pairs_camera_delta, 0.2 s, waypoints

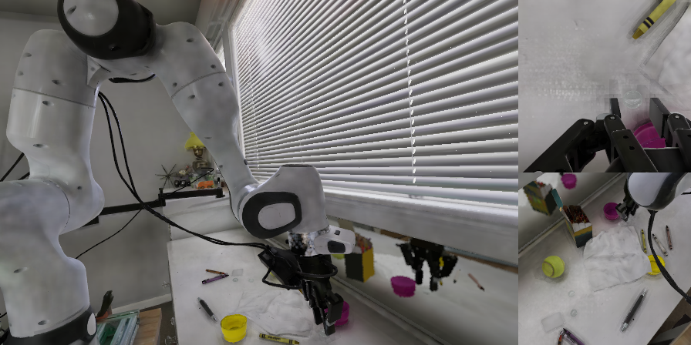R 140 324 544, 19 98 8, -34 -2 94, 35. Camera 389, -9 -99 -5

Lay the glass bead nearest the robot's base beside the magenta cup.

position x=-36 y=-55 z=-18 rotation rx=+0.0 ry=-0.6 rz=+0.9 grip=+28
